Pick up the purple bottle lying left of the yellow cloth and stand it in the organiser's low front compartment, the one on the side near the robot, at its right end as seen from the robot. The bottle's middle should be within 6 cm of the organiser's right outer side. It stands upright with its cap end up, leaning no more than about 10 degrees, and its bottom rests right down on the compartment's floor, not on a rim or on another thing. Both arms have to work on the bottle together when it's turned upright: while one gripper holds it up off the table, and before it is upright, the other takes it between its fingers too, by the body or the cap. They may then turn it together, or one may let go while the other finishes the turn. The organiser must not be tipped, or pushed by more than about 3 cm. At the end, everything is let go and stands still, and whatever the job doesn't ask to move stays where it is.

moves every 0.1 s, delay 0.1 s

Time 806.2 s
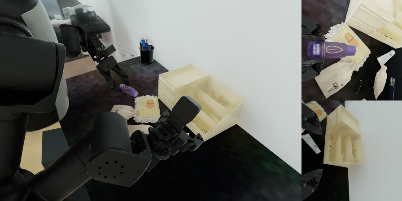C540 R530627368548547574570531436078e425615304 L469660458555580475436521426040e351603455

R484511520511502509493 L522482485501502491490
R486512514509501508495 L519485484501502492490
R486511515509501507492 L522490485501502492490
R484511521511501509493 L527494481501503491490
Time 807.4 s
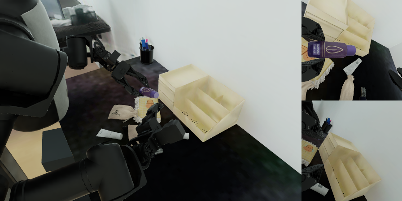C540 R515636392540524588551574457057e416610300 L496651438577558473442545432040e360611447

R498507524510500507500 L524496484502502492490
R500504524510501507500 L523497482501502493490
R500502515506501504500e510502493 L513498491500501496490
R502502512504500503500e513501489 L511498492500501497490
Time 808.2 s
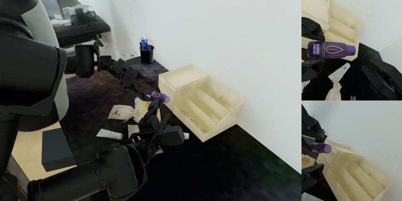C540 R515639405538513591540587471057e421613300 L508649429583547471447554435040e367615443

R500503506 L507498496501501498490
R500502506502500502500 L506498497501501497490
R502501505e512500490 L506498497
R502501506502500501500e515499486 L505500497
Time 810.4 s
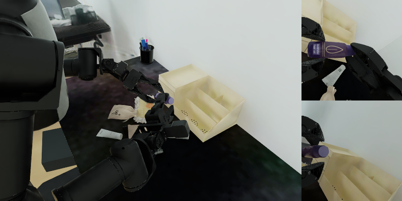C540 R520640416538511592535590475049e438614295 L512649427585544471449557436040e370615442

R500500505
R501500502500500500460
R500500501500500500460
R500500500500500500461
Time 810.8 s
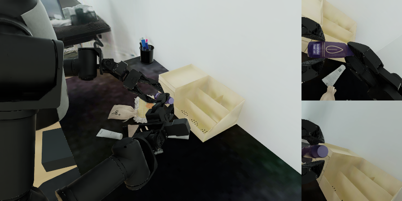C540 R520641417537511592536590475034e441614294 L512649427585544471449557436040e370615442

R500500500500500500472e504499497
R500500500500500500472
R500500500500500500472
hold
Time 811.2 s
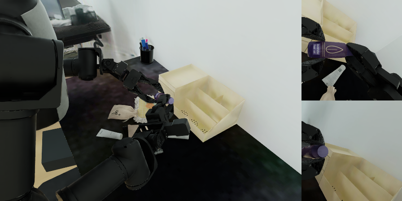C540 R520641417537511592536590475029e441614294 L512649427585544471449557436040e370615442

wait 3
L500500500500500500520
L500500500500500500520
L500500500500500500518
L500500500500500500508
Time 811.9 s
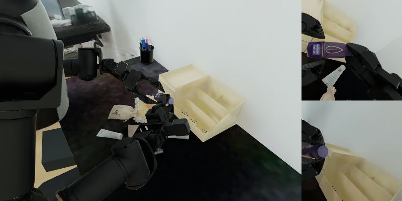C540 R520641417537511592536590475029e441614294 L512649427585543471449557436054e370615442

hold
hold
hold
hold
R507499499497499498490 L498499501500500500517
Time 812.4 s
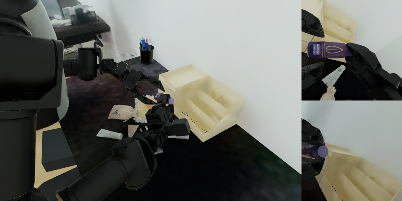C540 R520641417537511592536590475029e442614293 L512649427585543471449557436058e370615442

R514498497495499496490 L496498502500500500517
R520495496490498492490 L490495504500500500513
R521495496486498489490 L484494506500500501505
R522492497486497487490 L481493508
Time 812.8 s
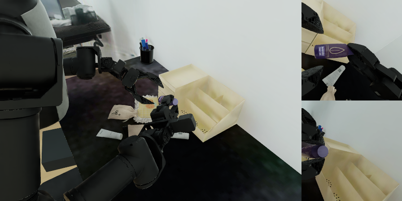C540 R525641416537519591542584466029e447613292 L509647427585543470449558436075e367615443

R520493497486497487490 L480493510
R521494496485497487490 L479494511
R520493497485497487490 L479494512
R521493497485497487490 L479494512
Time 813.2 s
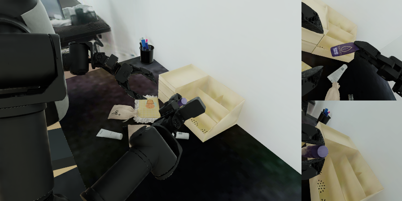C540 R534640414538532587557566451029e458611290 L502643431585543471449557436075e360612445

R520493498486497488490 L480494513
R520493498486497488490 L480495514
R520493498485497487490 L481495515
R521493497485497487490 L482497516
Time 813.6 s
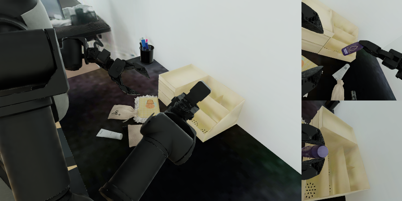C540 R542639412541544580568543441029e469608290 L495641436585543471449557436075e353608447

R521493497485497487490 L483497515
R521494497485497487490e522494510 L488499511
R520493498486497488490e521494512 L492500507
R524498498488497489490 L496500503
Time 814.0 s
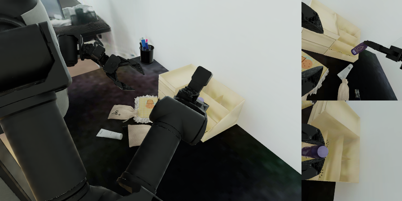C540 R550638410546554571576517438029e479604292 L489639441585543471449557436075e348605449

R528504497488497490490 L498501501
R520521496493499495490
R510527499
R502533498
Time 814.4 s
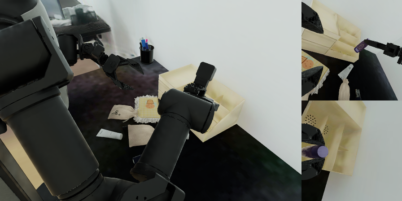C540 R559642409551556566579500438029e485602295 L489639442585544471449558436075e348604449

R499521499
R498516500
R500515501
R498518500
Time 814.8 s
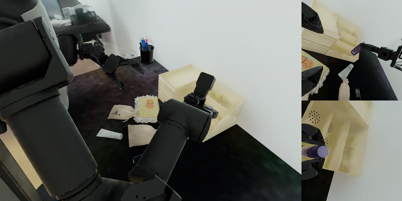C540 R560650409551556565579500438029e484603295 L489639441585544471449557436075e348604449

R498514500
R498511500
R499509500e494506504
R498508500e494506504
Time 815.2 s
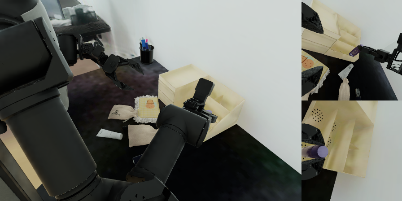C540 R560655409550557565579500439029e482604296 L489639441585544471449557436075e348604449

R499508500
R500507499
R499507500
R499505501
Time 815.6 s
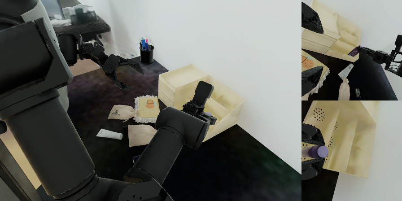C540 R560657408551557565579500438029e481605297 L489639441585544471449557436075e348604449

R498504501
R499502501
R498502500
R498502500
R499502500
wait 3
R499501500499500500518
R499501500499500500518
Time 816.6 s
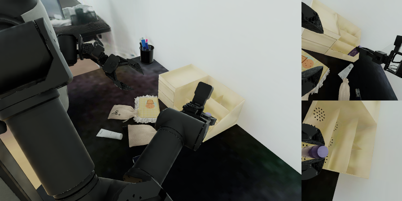C540 R560658409551556565579501438029e481605297 L489639441585544471449557436075e348604449

R499501500500500500516
R502498500501500499507
hold
hold
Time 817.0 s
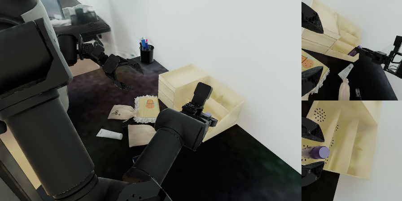C540 R559658409550557565579501439046e481605297 L489639441585544471449557436075e348604449

hold
hold
R495491494500500500512
R490483487500500500512
R484469478500500500509
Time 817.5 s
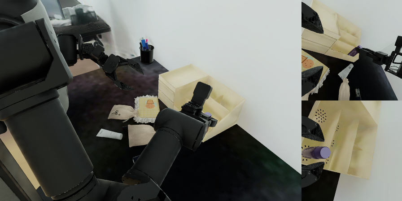C540 R558656407550557565579501439051e480604295 L489639441585544471449557436075e348604449

R479462472
R481462473
R482468476
R490483486e490497488
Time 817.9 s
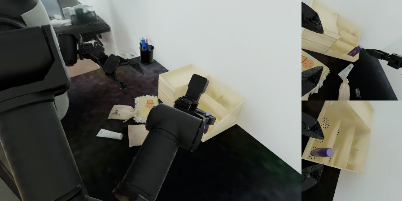C540 R550643397550557565579501439057e477600284 L489639441585544471449557436075e348604449

R497494496e494502498
hold
hold
hold
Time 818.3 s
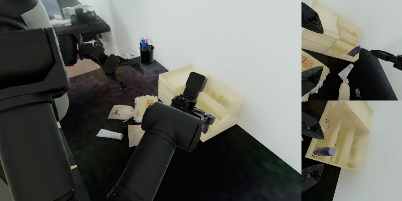C540 R549640395550557565579500439057e475599281 L489639441585544471449557436075e348604449

hold
hold
hold
hold
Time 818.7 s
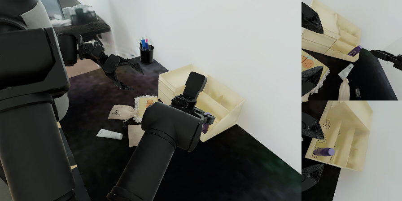C540 R549640395550557565579500439057e475599281 L489639441585544471449557436075e348604449

hold
hold
hold
hold
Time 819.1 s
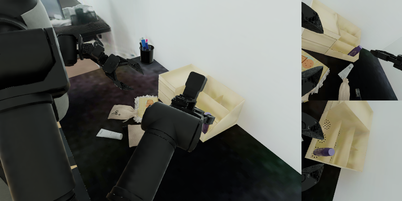C540 R549640395550557565579500439057e475599281 L489639441585544471449557436075e348604449

hold
hold
hold
hold
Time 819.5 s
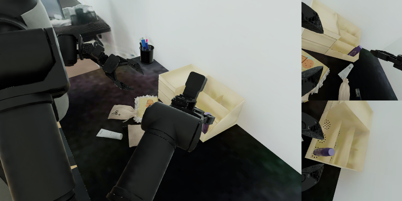C540 R549640395550557565579500439057e475599281 L489639441585544471449557436075e348604449

done
